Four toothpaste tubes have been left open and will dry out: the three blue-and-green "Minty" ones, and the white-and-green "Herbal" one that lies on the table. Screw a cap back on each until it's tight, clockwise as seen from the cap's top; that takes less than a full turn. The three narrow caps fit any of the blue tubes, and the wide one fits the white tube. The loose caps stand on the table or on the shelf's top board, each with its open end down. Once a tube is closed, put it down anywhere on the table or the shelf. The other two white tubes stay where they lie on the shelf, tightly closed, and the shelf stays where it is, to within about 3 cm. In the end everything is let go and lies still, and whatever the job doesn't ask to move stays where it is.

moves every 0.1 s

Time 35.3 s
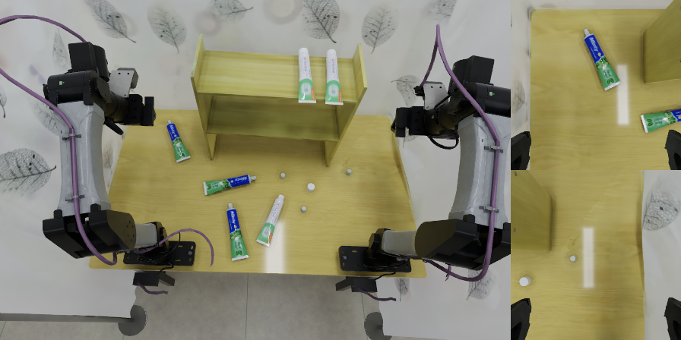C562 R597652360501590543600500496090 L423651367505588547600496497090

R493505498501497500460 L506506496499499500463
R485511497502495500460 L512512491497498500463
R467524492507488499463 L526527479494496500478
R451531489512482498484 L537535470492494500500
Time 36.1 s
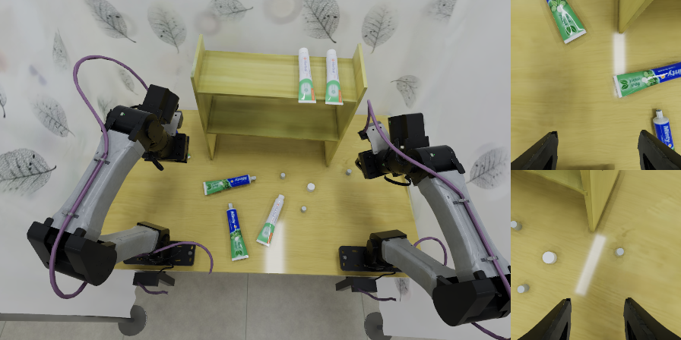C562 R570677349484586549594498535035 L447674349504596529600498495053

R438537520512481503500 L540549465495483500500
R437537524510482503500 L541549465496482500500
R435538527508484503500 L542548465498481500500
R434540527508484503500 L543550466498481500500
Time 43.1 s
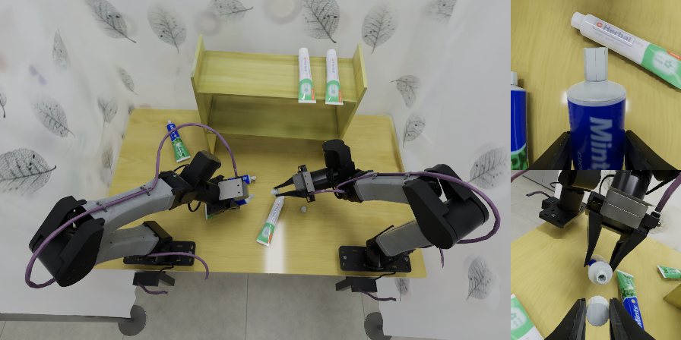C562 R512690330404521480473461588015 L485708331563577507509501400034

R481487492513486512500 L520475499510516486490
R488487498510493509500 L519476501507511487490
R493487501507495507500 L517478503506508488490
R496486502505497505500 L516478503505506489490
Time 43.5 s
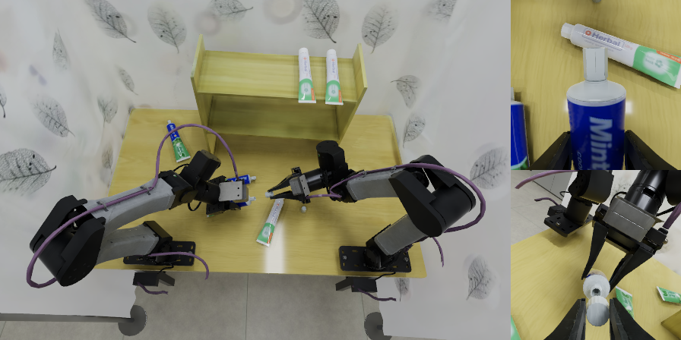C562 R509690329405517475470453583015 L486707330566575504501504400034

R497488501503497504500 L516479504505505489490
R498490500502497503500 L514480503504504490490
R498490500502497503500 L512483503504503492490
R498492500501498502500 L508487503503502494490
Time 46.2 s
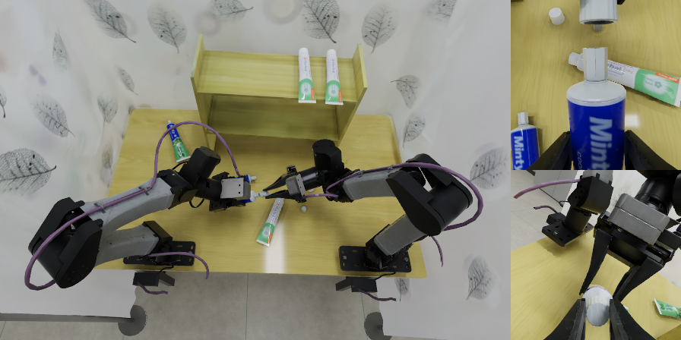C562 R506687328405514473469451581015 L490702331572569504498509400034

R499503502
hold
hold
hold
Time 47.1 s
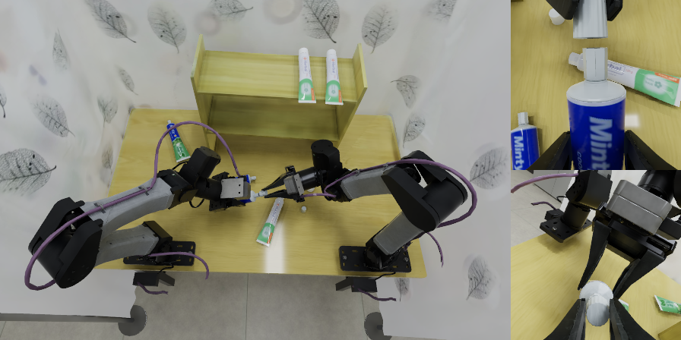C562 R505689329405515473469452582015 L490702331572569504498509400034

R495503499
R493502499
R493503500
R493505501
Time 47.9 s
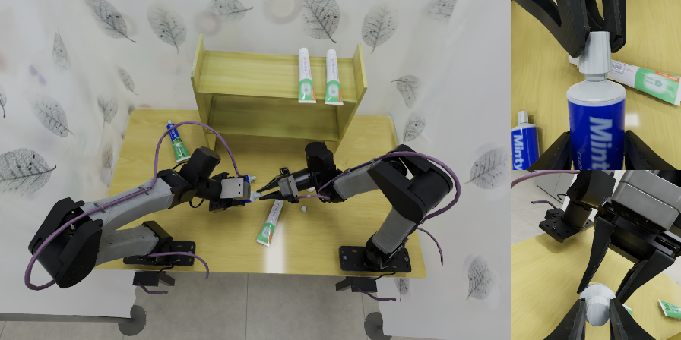C562 R502692329405514472468451581015 L490702331572569504498509400034

hold
hold
R500500500500500501537
R500500500500500501537
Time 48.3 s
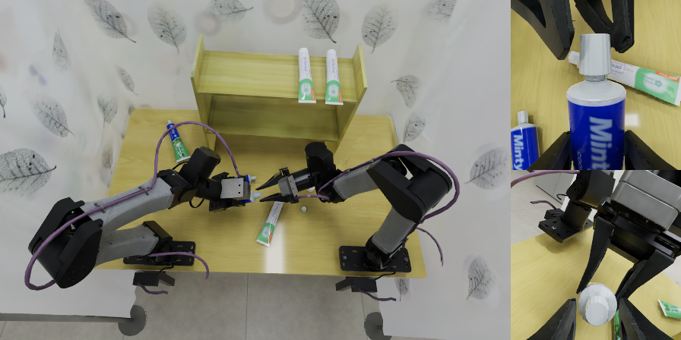C562 R501692329405514472469451581039 L490702331572569504498509400034

R500500500503500499523
R501499499507499498500
R502499499517498494500
R502496498527498491500
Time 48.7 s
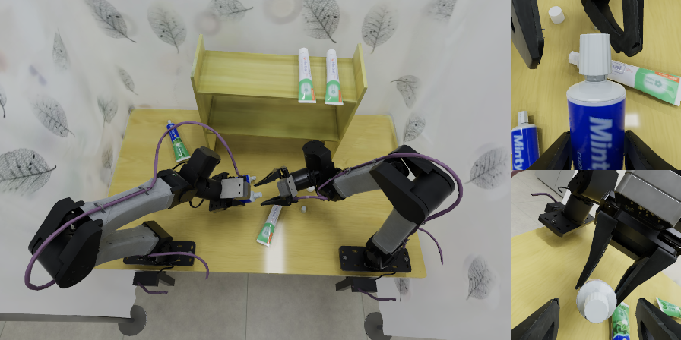C562 R501692330406519473467445577051 L490702331572569504498509400034

R503498497537497487500
R505505496542497483500
R506515496544497479500
R507519498546497478500
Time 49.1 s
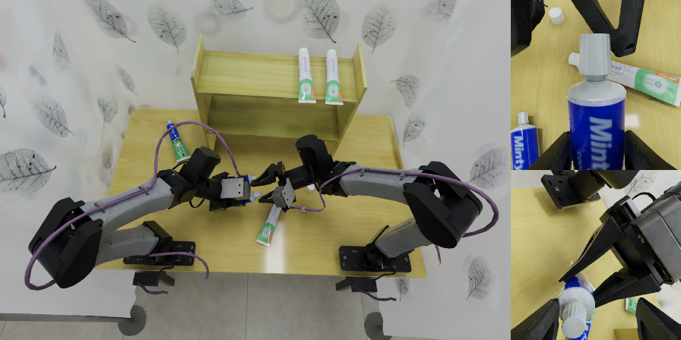C562 R499689329409538482458422547051 L490702331572569504498509400034

R507519500544498479500
R507515504542498480500
R507510506533499485500
R506505508526500489500
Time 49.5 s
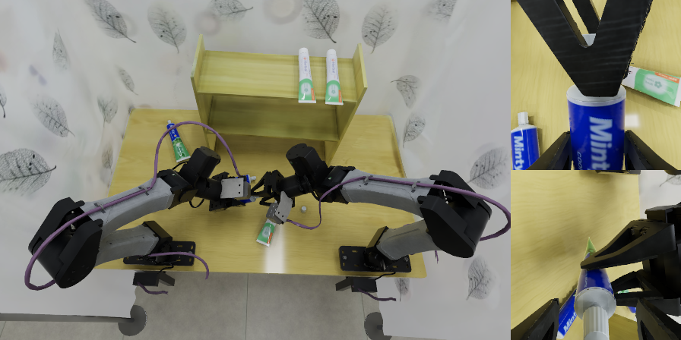C562 R499694328418557497444419516051 L490702331572569504498509400034

R506501508517500493500
R505498506510500496500
R504496503506500498500
R502494502504499500500
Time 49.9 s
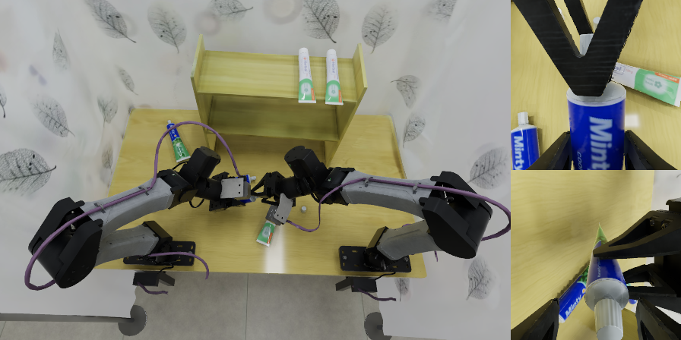C562 R500696330421561503440421509051 L490702331572569504498509400034

R502493500503499501500
R501492500503499501500
R501493500
R501495500
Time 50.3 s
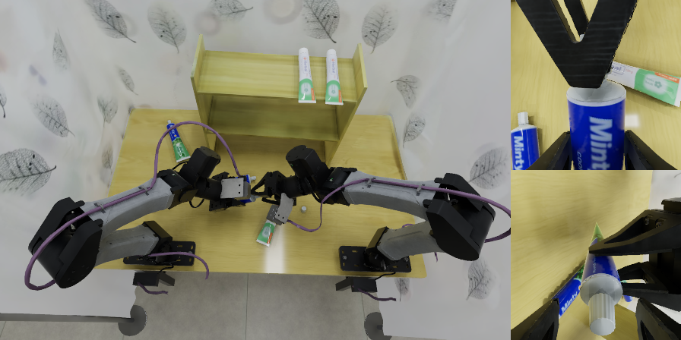C562 R501694330420560504440420506051 L490702331572569504498509400034

hold
hold
hold
hold
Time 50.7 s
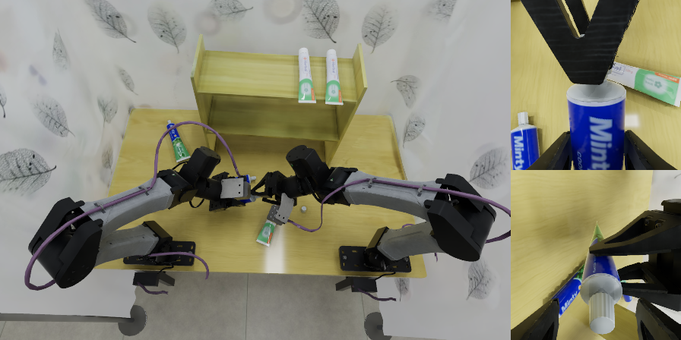C562 R501694330420560504440420506051 L490702331572569504498509400034

hold
R499499500500500500477
R498498500500500500477
R499498500500500500468
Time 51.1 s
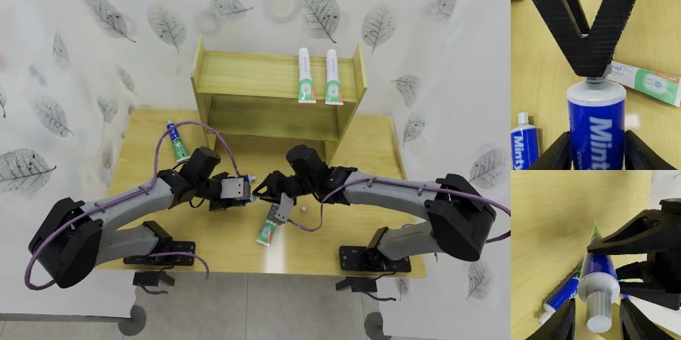C562 R501694330420560504440420506025 L490702331572569504498509400034

R499500500500500500480
R500501499499500500489
R499501499499500500494
R497502499500500500494
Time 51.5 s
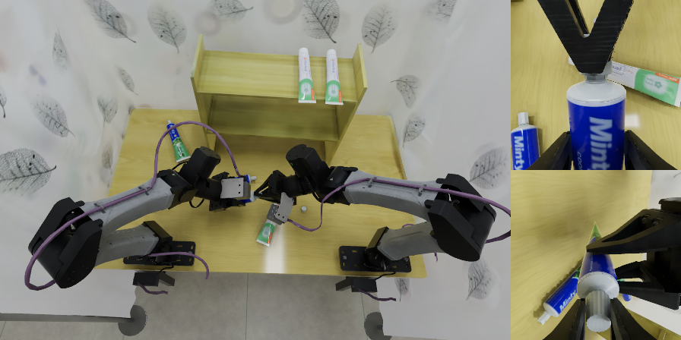C562 R501694330420560504440420506016 L490702331572569504498509400034

R495504499500500500494
R493505500
R492506500
R492506500
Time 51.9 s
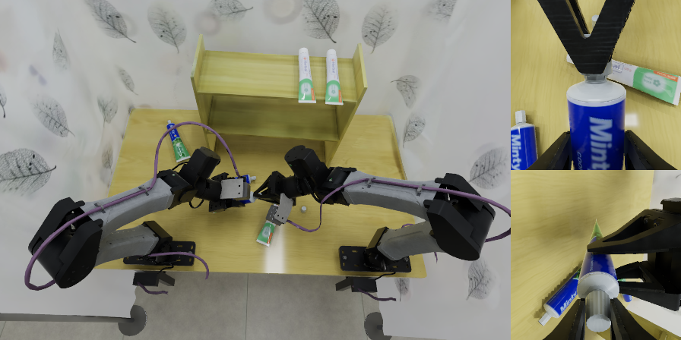C562 R500694330421561504439421505016 L490703331572569504498508400034

R493504501 L502498502
R493503502494505501490 L503497502
R494502502487510502490 L503497503
R494502502476519503504 L503497503
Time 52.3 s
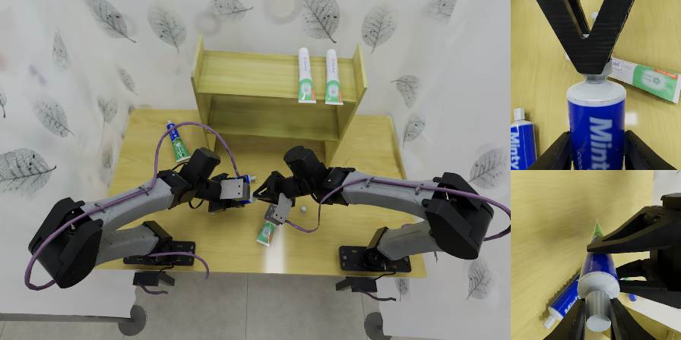C562 R500695330421561504440421514016 L489703331571570504498508400034

R494502501467525503500 L503497503
R494502501461530504490 L503497502
R494502501458532504490 L503497502
R494502501456533504504 L503497502
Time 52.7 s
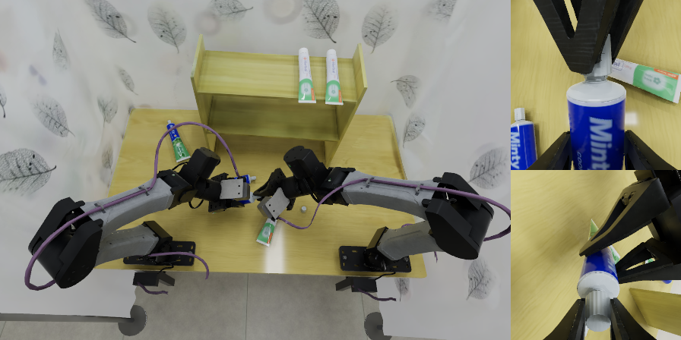C562 R500695330421562505451432555016 L490703331571570504498508400034

R494502501455534505500 L502497502
R494502500455534505490 L502497502
R494502500454534505490 L502498501
R494502500454534505504 L501498500
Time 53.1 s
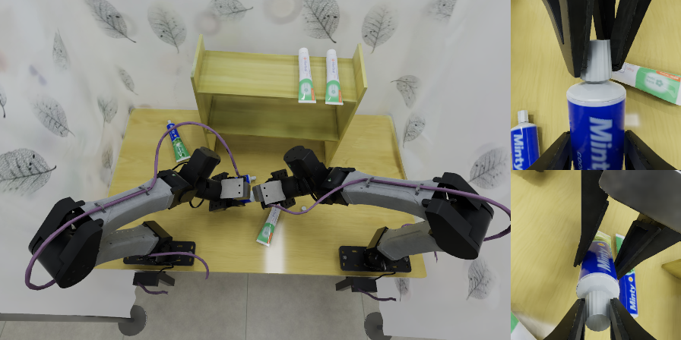C562 R500694330422562507477462590016 L490702332572569505498509400034

R494502499454534505500
R494502499454534505490
R494502499454534505490
R494502499454534505504
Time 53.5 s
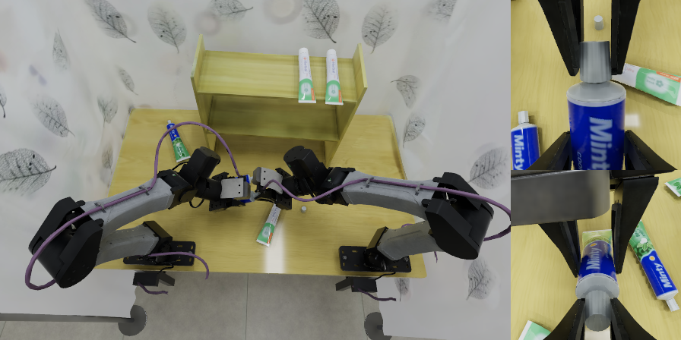C562 R499694330422562507511503599016 L490702332572569505498509400034

R494502500455533505500
R494502500454534505490
R494502500454534505490
R494502500454534505504
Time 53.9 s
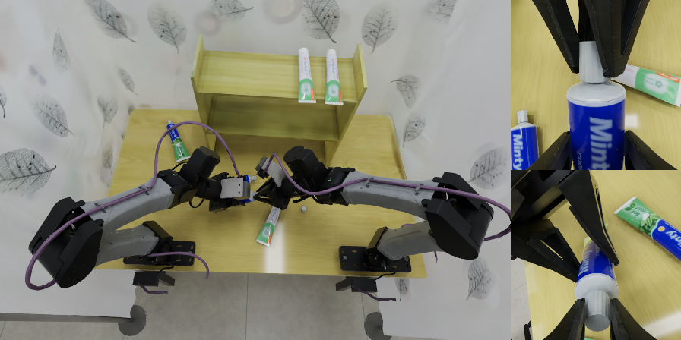C562 R499694330422563506540541582016 L490702332572569504499508400034

R494502500453535505500
R495502500452535505490
R496502501451537505490 L501499502
R497501502450538505490 L501499503
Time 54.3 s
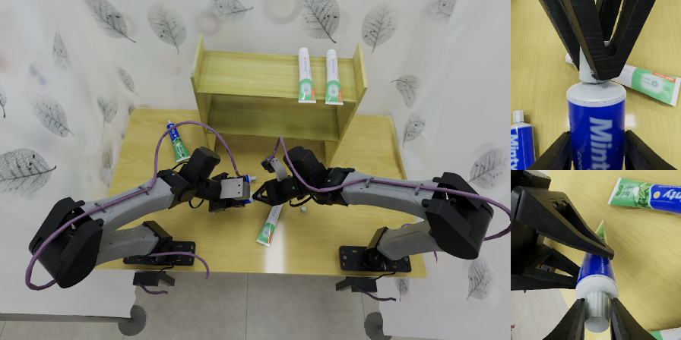C562 R499693330422563505558568545016 L490702331572569503498506400034

R497501502450538505490 L501499503
R498501502449539505490 L501499504
R499501502449539505490 L501499504
R499501502449539505490 L501499505
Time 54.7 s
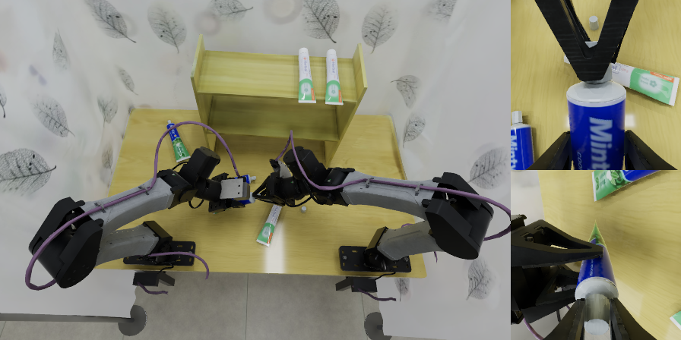C562 R499693330423563504563578493016 L490702330572569502498506400034

R499500502449538505490 L501499504
R499500501451537505490 L501499504
R499500501453535505490 L500499504
R498499501466526504490 L500499504
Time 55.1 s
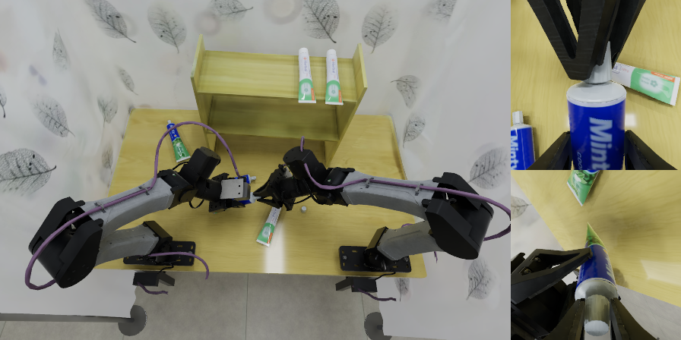C562 R499694331423563504552567447016 L490702331572569503497507400034

R498499501477517503490 L500499504
R498499500485511503490 L500499504
R498499501490508502490 L500499503
R498499501492506502504 L500499503
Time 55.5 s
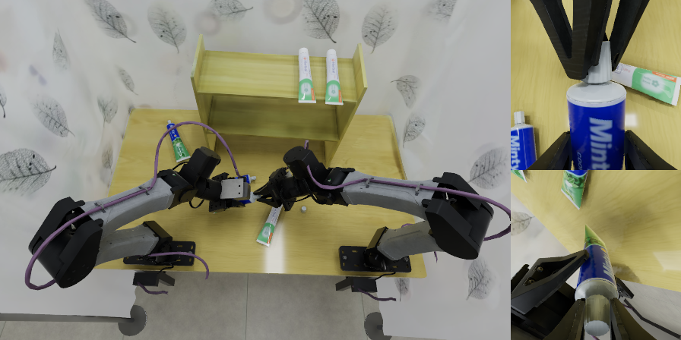C562 R499694331423563504546561436016 L490702331572569503498507400034

R498499501493505502500 L500499502
R498499500494503502490
R498500500496502502490
R498500499498500501504
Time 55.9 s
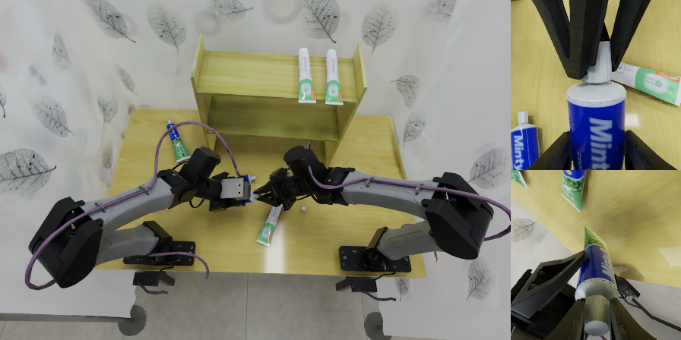C562 R499694332422563505543558431016 L490702331572569504498509400034

R498500498
R498500498
R498500499500498501490
R498500499
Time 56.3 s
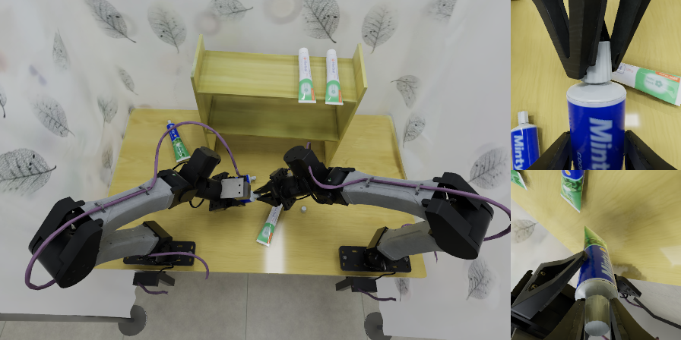C562 R499694332422563504542557430016 L490702332572569505498509400034

R498500499500498501520
R498500498501498501520
R501498498502498500515 L500500498
R506498499503499498500 L497506492496501501490
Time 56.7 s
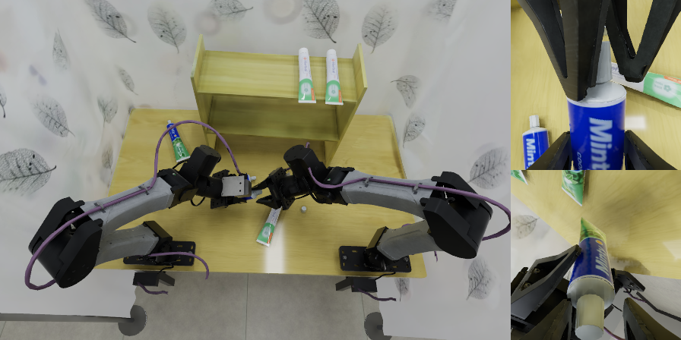C562 R498693331420560503541557428034 L491701333573568508499512401034

R514495499503499497500 L490511492495501502490
R521490498503499497500 L484516493495500502490
R537493502514492491509 L481524491491493512490
R551500507525485484509 L479533486485485523490
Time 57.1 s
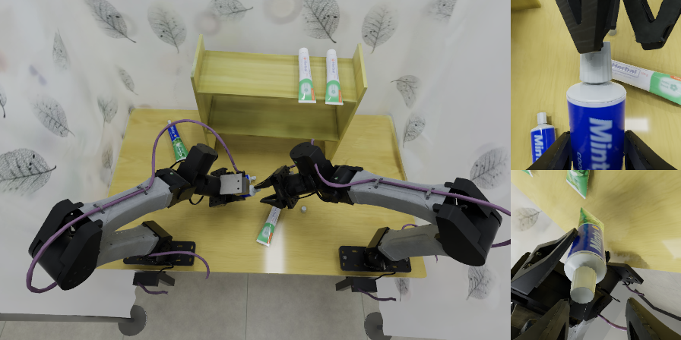C562 R502689331420560502543560433040 L490701335573568510502513401034

R559518510534477474506 L480544483481477533490
R560531511538470467500 L480549483478470539490
R560541513539465463500 L478553487480466540490
R562545516539462460500 L473553490483464539490
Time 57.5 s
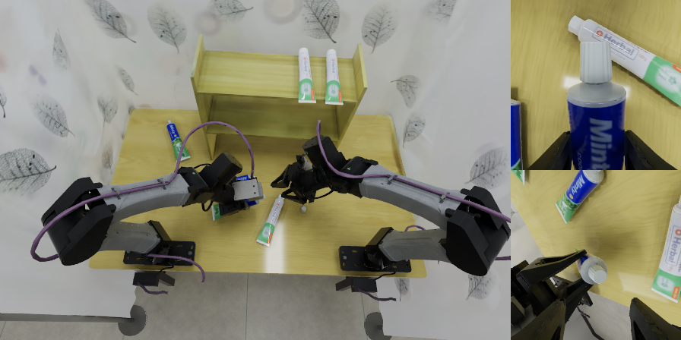C562 R516694336433574507569565468043 L492710331549586510519500402034

R563546518539461459500 L470551492487468533490
R564544517539459458500 L470547494490472528490
R564540519537458458500 L471539494493480521490
R566543520534459457500 L474531494496487515490
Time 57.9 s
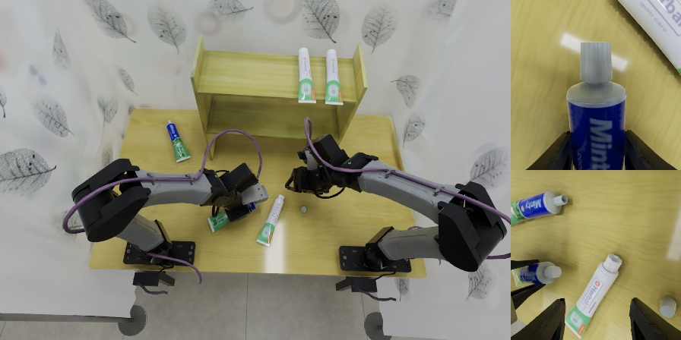C562 R528703342453587518588544517043 L490721330530595510540497408034

R564542520527463458500 L478520495497493511490
R560538521521466461500 L478516494497495510490
R547526518516473469500 L475518491496497511530
R538519513511479475500 L474518490496497512530
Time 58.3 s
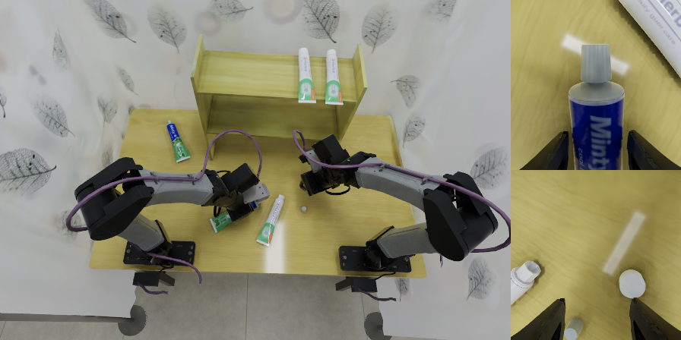C562 R540712349472592526587513547043 L491721331531594513543498410050

R528512505507486482500 L474518489496497512523
R523510500503491486500 L472518488495498513500
R520509497501495488500 L473518488495498512500
R519509495500497489500 L476515488495499511500
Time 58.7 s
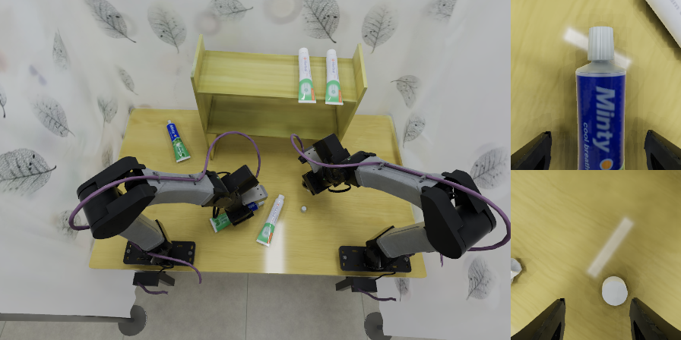C562 R542713351475593528583506555043 L488723330526596512545499410062

R519508495500498490500 L482509491496499508500
R518508494500499491500 L490504495498500504500
R516508494499499492500 L496501497
R513506494498500494500
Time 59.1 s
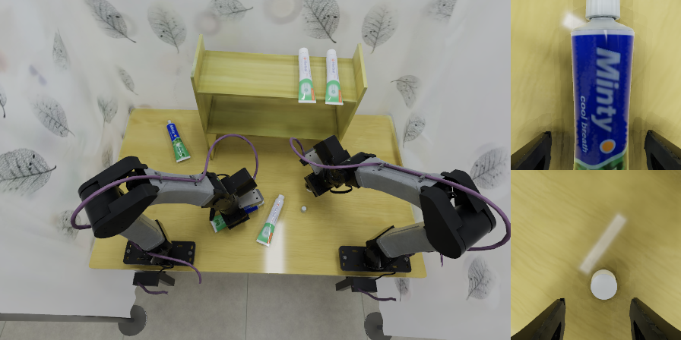C562 R545715350480594528583501556043 L484725328520597509545499411062

R507502496499500496500
R504500497 L502498501
R501500498 L502498501
L502498501
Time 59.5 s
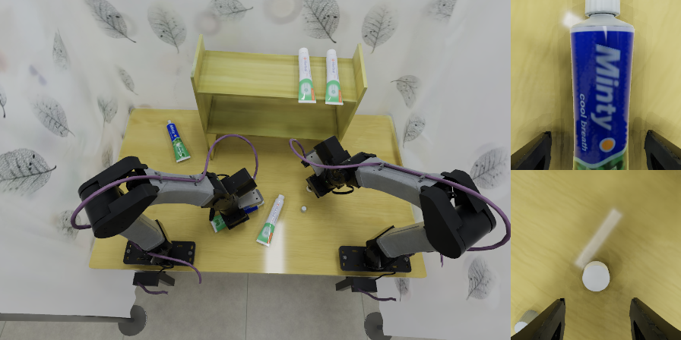C562 R547716349483595527583499556043 L484726328520598509545499411062

R498499500 L502498501
R498498500 L502498501
R498498500 L502498501
R498498500 L502498501
R499499501 L502499501
R499499500 L502499501
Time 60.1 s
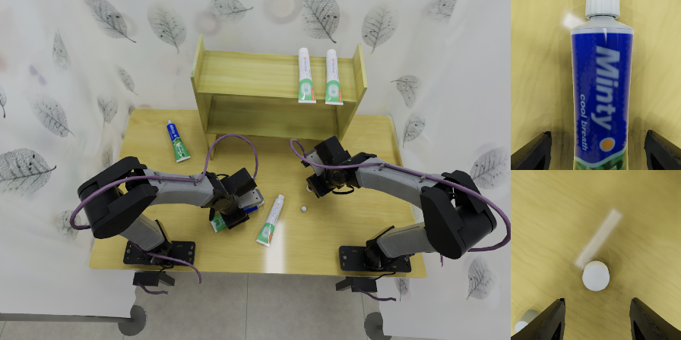C562 R547715350483595528583499556043 L484725328520597509545499411062

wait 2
L501490500
L500480500
L510464500499492501487
L520452500498483503487
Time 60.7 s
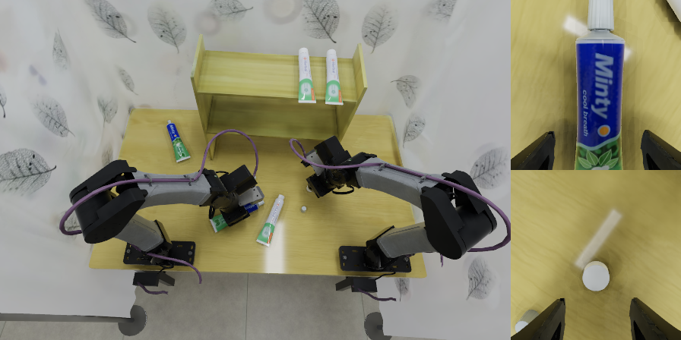C562 R547715350483595528583499556043 L487718329522597511547499412054

L543467500495467505492
L555489499493453508500
L551512498491449511500
L541519499493450510500
